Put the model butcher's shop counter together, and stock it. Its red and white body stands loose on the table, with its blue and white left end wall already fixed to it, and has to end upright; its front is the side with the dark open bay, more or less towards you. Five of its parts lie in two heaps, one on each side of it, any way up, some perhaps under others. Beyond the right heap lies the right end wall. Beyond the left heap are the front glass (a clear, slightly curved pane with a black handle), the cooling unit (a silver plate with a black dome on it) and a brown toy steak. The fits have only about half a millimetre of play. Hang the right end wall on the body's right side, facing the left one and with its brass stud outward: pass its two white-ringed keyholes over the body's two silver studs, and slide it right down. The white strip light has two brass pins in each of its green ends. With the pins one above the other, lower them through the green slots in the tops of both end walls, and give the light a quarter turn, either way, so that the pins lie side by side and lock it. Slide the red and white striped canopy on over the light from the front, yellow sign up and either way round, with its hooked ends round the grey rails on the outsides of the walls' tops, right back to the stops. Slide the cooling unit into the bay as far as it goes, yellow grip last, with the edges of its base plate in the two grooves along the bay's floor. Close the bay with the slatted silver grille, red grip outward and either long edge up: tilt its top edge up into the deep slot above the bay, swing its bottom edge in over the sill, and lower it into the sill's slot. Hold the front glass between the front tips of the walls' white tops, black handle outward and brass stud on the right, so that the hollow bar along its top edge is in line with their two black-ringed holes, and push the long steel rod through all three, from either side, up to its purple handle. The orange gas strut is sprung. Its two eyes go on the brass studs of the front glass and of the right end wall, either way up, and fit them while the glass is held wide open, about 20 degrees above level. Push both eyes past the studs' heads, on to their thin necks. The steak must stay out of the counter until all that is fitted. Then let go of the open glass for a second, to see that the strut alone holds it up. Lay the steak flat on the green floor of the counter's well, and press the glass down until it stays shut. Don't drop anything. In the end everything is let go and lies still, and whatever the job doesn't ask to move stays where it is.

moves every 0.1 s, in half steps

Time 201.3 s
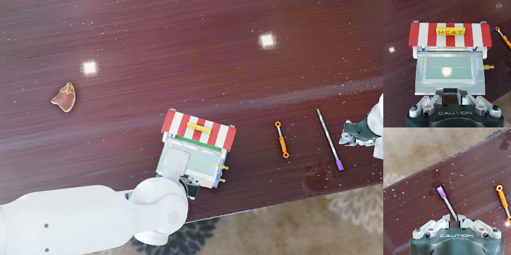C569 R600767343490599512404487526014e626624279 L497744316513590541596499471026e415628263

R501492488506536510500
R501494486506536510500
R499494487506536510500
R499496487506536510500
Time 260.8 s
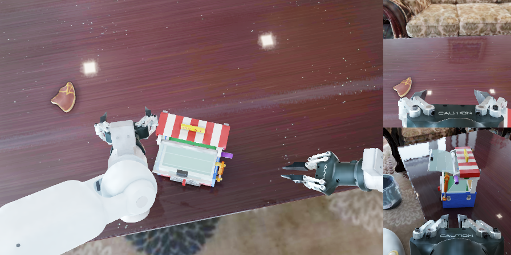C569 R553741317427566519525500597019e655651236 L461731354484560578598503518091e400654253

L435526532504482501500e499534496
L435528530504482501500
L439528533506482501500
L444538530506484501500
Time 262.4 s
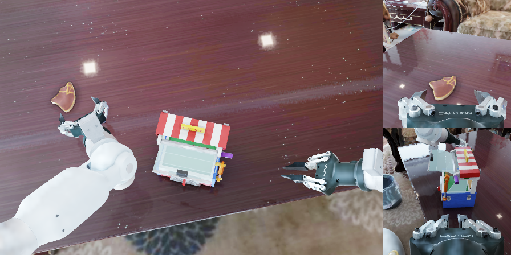C569 R553741317427566519525500597019e655651236 L422766373452551571584501555091e412680257

L480518516504494501500
L481522512502494500500
L483518510
L487512511502496499500
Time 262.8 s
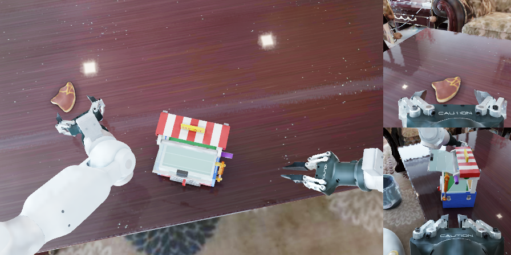C569 R553741317427566519525500597019e655651236 L418770375450550571582501558091e414683258

L488512507
L493512504500496498500
L492510506
L494510507502496500500
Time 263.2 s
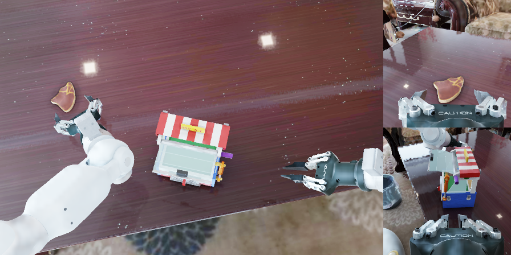C569 R553741317427566519525500597019e655651236 L416772376448549570580500560091e416685259

L492510506
L499506504
hold
hold
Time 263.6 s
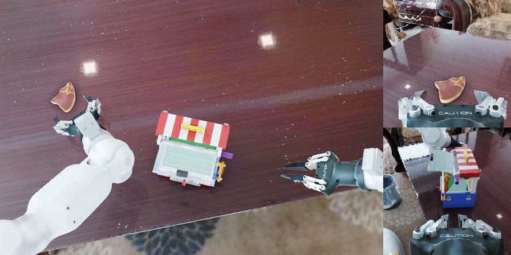C569 R553741317427566519525500597019e655651236 L415773376447549569580501560091e417686259

hold
hold
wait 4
L488516516
L479530528
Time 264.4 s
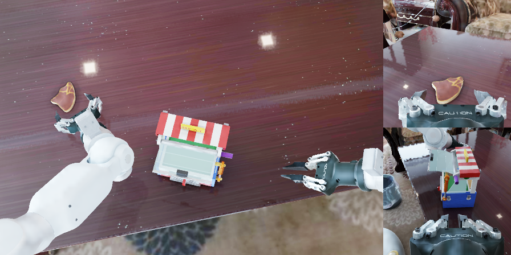C569 R553741317427566519525500597019e655651236 L415775379448549570580500560091e419687260

L474528523
L475520519
L479516518
L482516514
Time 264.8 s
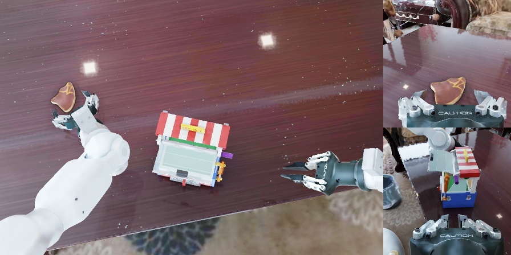C569 R553741317427566519525500597019e655651236 L412779383448549570580500560091e424690262

L483514512
L490508508
L490506506
L492508506
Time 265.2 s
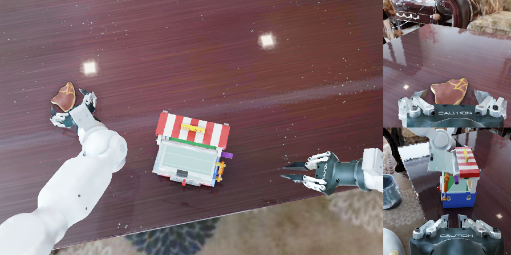C569 R553741317427566519525500597019e655651236 L410781385447549570580500560091e427691263

L490510508
L488508507
L490506508
L493504503
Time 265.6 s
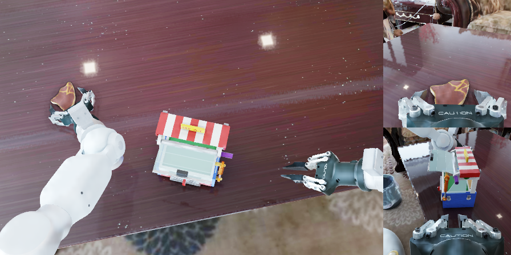C569 R553741317427566519525500597019e655651236 L408782387447549570580500560091e429692264

hold
hold
hold
L498502500500500500460
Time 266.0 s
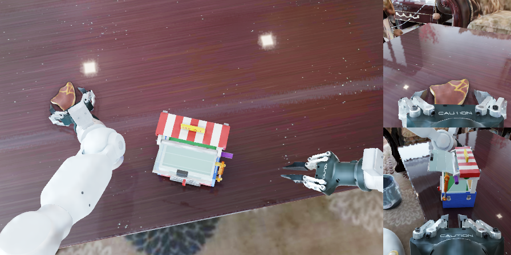C569 R553741317427566519525500597019e655651236 L408782387447549570580500560086e429693264

L497502497500500500460
L497500497500500500460
L498500500500500500460
L500500500500500500460
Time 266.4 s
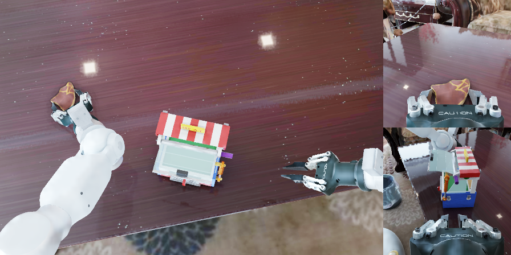C569 R553741317427566519525500597019e655651236 L408782386447549570580500560071e428692263

L500500500500500500460
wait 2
L502478500
L502454500
L508432483500504500490
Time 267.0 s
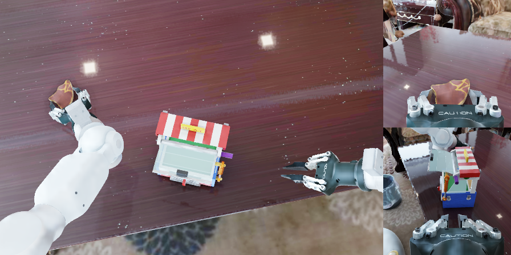C569 R553741317427566519525500597019e655651236 L408776386447549569580500561071e424689262

L520428459500508500490
L532458442500514500490
L544482436500516498490e438488449
L541498429498514500490e447498447
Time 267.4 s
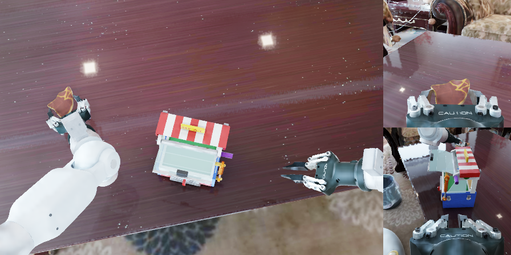C569 R553741317427566519525500597019e655651236 L412769374452549573584501554071e410683254

L527496455500508498490
L528492459500508498490
L527490445500510500490
L528492433500512500490
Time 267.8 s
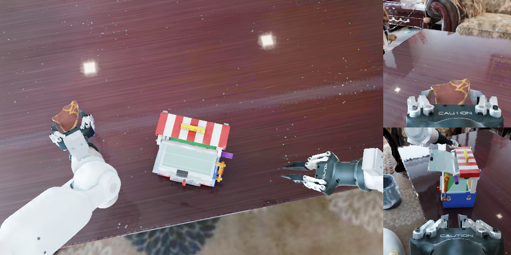C569 R553741317427566519525500597019e655651236 L417767363457549576587500549071e403681247

L523494456500510500490
L523496454500510500490
L526492442500510500490e472500454
L529494429500512500490e469500446
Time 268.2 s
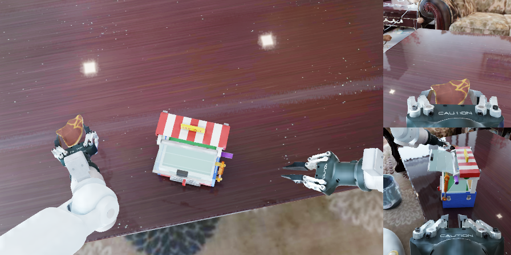C569 R553741317427566519525500597019e655651236 L422766352463549579590500543071e397680239

L525496454500508498490
L523494456500508500490
L525492444500510500490
L527496428498512500490
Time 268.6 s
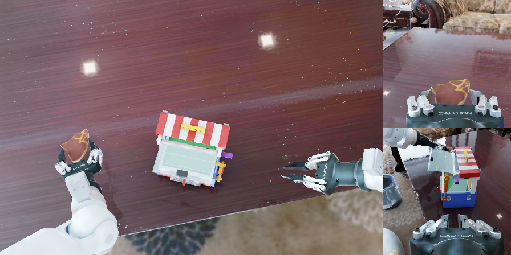C569 R553741317427566519525500597019e655651236 L426765342468549581593500537071e393678232

L521496454500508500490
L521494454500508500490e486500464
L528492443500510500490e482498455
L529494429498512500490
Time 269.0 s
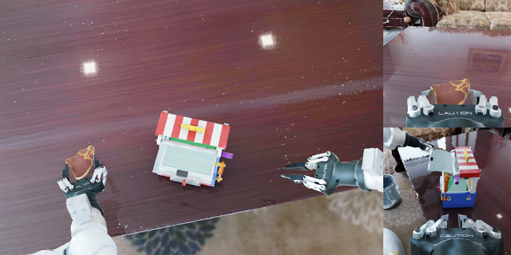C569 R553741317427566519525500597019e655651236 L431764331473549583595500530071e390677225

L524492456500508500490
L526496457500510500490
L537492449500514500490
L540498433498514500490
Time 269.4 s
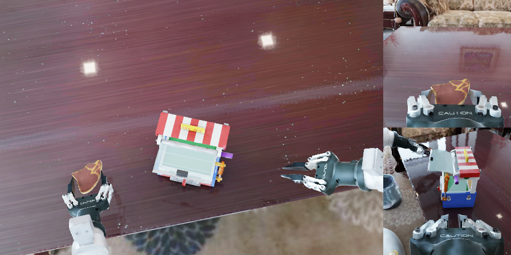C569 R553741317427566519525500597019e655651236 L437762321480549585597501523071e387675219

L528496459500510498490
L534498467500510498490e496504474
L547494464500516500490e496504474
L558494454500518500490
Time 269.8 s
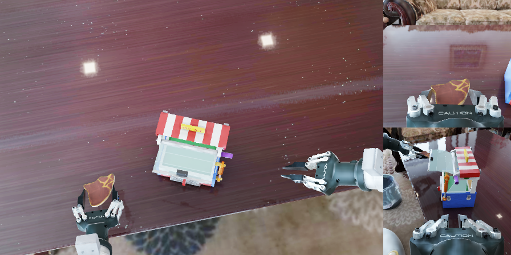C569 R553741317427566519525500597019e655651236 L445762313488549586599500513071e386675214

L562492465500518500490
L569498469498520500490
L567496479500520500490
L569498487500518500490
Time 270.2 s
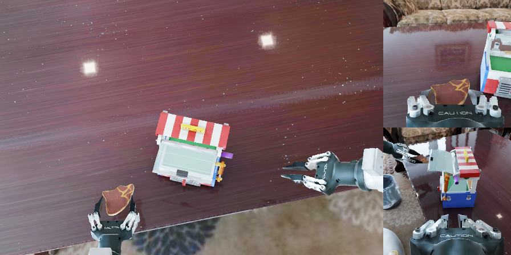C569 R553741317427566519525500597019e655651236 L458761308499549587600501500071e387676214

L575500495500520498490
L570498498500518498490e509520506
L565498503500518500490e510522509
L571496510500518500490
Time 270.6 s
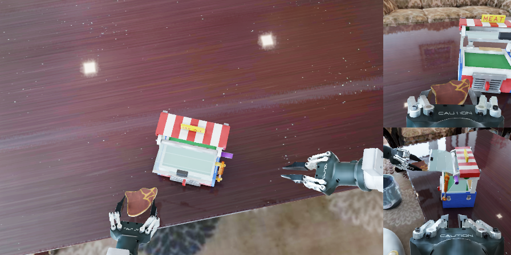C569 R553741317427566519525500597019e655651236 L472761307511550586599500487071e389680217

L563494513502516500490
L563496513502516500490
L563498513502518500490
L559498512500516498490
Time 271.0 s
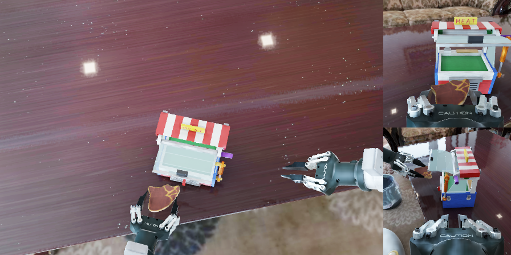C569 R553741317427566519525500597019e655651236 L485760309522549584597500475071e391683222

L531500507500508500490e507514506
L527500506500508500490e508516502
L529500507502508500490
L529498509502508500490
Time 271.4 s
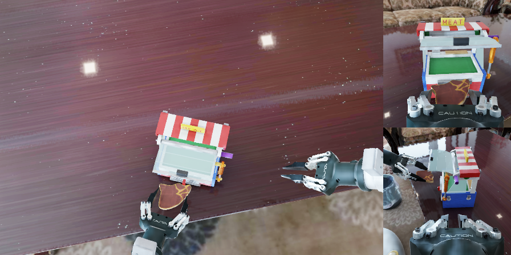C569 R553741317427566519525500597019e655651236 L491761310526549583595500470071e393685224

L523500505500506500490
L517498506500504500490
L517498506502504500490
L515498506502504500490
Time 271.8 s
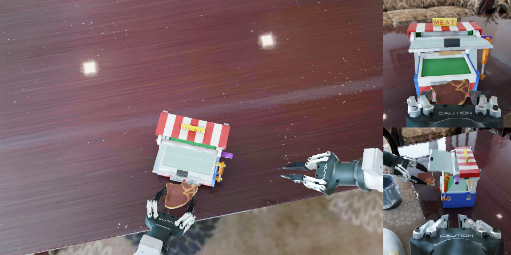C569 R553741317427566519525500597019e655651236 L495761311529549582594500467071e394686226

L515498506500504500490
L515500506500504500490
L511498505
L503498503
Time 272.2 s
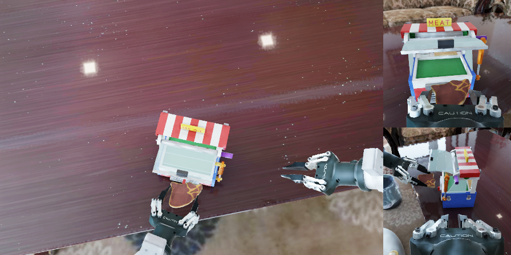C569 R553741317427566519525500597019e655651236 L497761311531550581594500465071e395687228

hold
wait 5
L506500526
L513502550
L512502562
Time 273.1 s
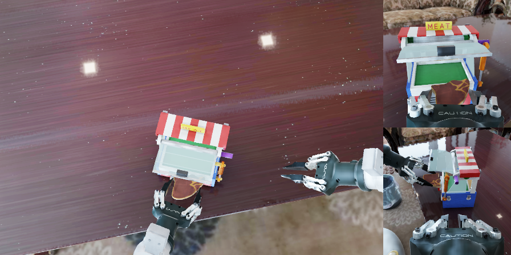C569 R553741317427566519525500597019e655651236 L499760317531549581594500465071e397688231

L511506560498498500490
L511506560
L511502558e522518521
L504504536e514516509
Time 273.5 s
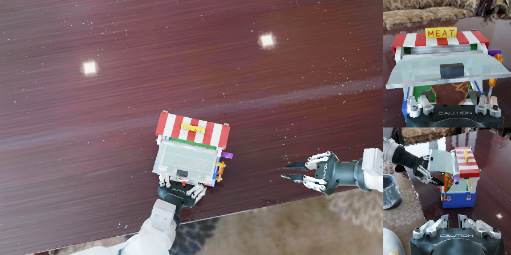C569 R553741317427566519525500597019e655651236 L502761329531549581594500465071e401690237

L504504528
L506506526
L505502522
L502504519
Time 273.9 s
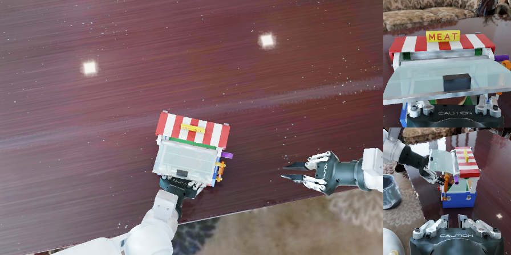C569 R553741317427566519525500597019e655651236 L503761333530550581594499465071e403691239

L504504519
L503500521
L503502515
L502508509
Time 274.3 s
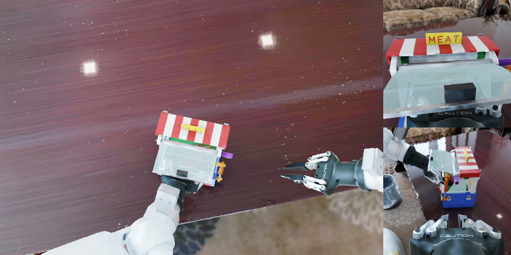C569 R553741317427566519525500597019e655651236 L503762337530550581594499465071e404691241

L500512508
L501510506
L501512504
L503514503
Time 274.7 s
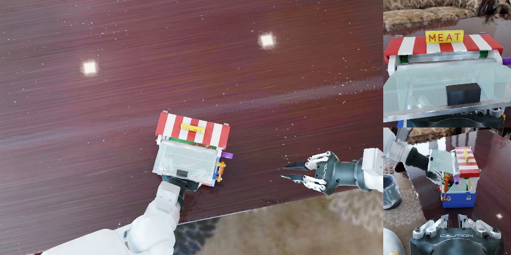C569 R553741317427566519525500597019e655650236 L503763338530550581594499465071e405692241

L501512502
L500506500
L500504498
L500504498e501508494
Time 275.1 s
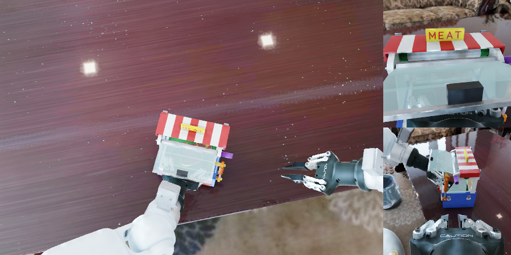C569 R553741317427566519525500597019e655650236 L504764338530550581594499465071e405692241

L500504498
hold
hold
hold
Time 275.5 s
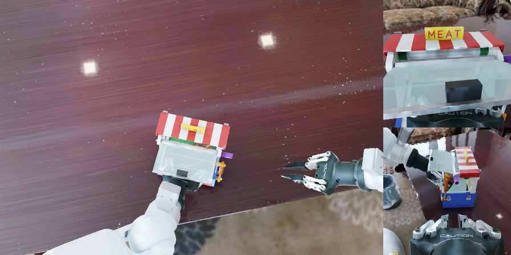C569 R553741317427566519525500597019e655650236 L504764338530550581594499465071e405693241

L500500500500500500514
L500500500500500500510
L491486475500500500508
L481472448
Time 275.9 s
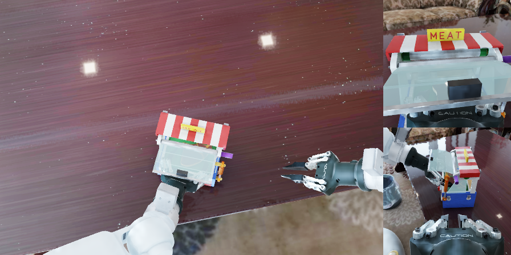C569 R553741317427566519525500597019e655650236 L502762336530550582594499466079e404692239

L489480458
L494482455
L484474445
L482472436
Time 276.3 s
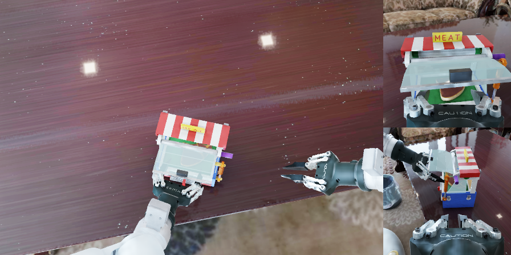C569 R553741317427566519525500597019e655650236 L498757326530550582594500466079e398689233

L494482455e481496467
L496484464e486500470
L493482470
L492482472
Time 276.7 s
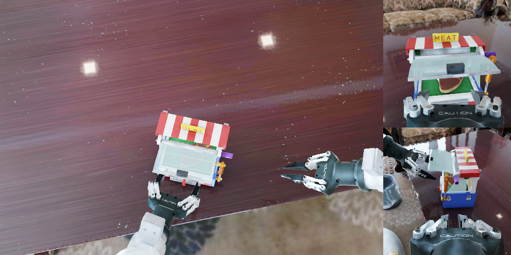C569 R553741317427566519525500597019e655650236 L496754320530550581594499465079e395687227

L494488474
L495492476
L496492481
L498494483
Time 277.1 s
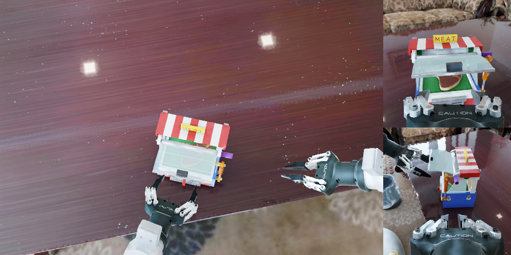C569 R553741317427566519525500597019e655650236 L495752316530550581594499465079e393685224

L497494485
L498494483
L495494485
L498498489
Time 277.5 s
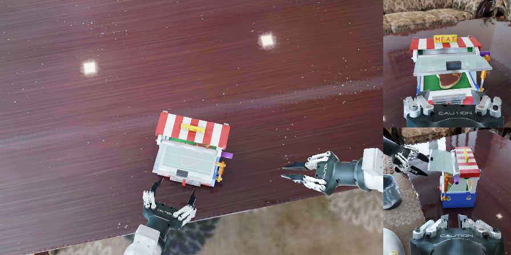C569 R553741317427566519525500597019e655650236 L494751314530550581594499465079e392684222

L501500494
L503502497
L501502496
hold
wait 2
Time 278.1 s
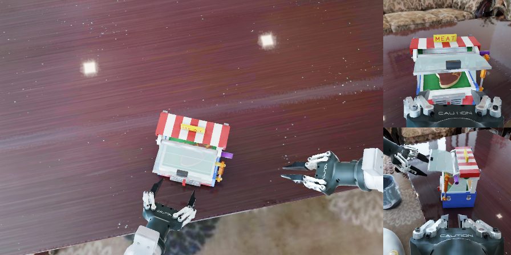C569 R553741317427566519525500597019e655650236 L494751313530550581594499465079e391684221

hold
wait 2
L487474468500500500460
L474448434502502500460
L471430430502504499460
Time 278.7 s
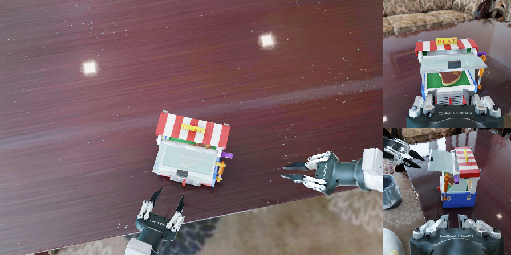C569 R553741317427566519525500597019e655650236 L490745305531549582594500465045e388679215

L472426442502506499460
L485446503504504499461
L501474549502504499473
L503488568502502499491e509518525
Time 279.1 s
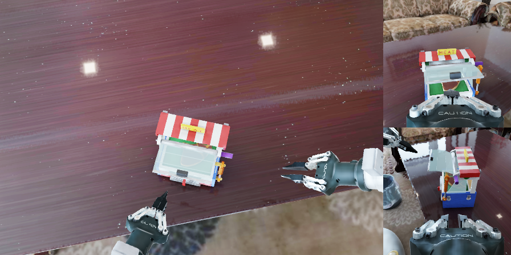C569 R553741317427566519525500597019e655650236 L488736306534548581593499462000e385672209

L497494547e506516512
L500498535
L504500536502502500500
L504498538
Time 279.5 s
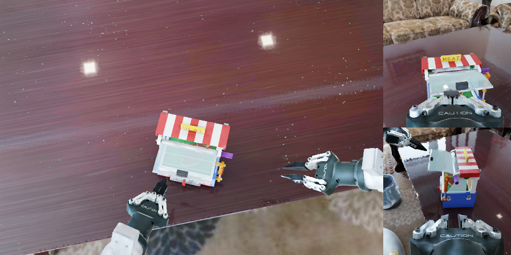C569 R553741317427566519525500597019e655650236 L488736314534547582592500462000e386675213

L501500531
L502498525
L501498521
L502498519
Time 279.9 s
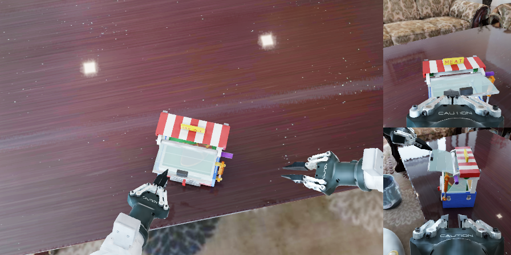C569 R553741317427566519525500597019e655650236 L488736318534547582592500462000e387676215

L502498519
L504496519
L502498517
L501498513
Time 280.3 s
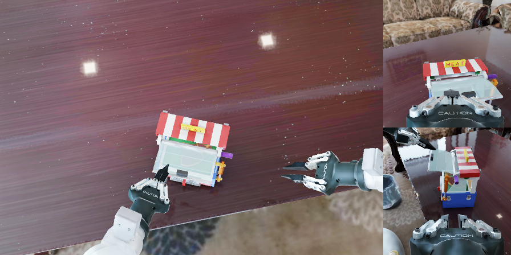C569 R553741317427566519525500597019e655650236 L489736321534547582592500462000e387676217

L501498506
L503496505
L503498503
L501498502
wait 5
L499512496
L498526489
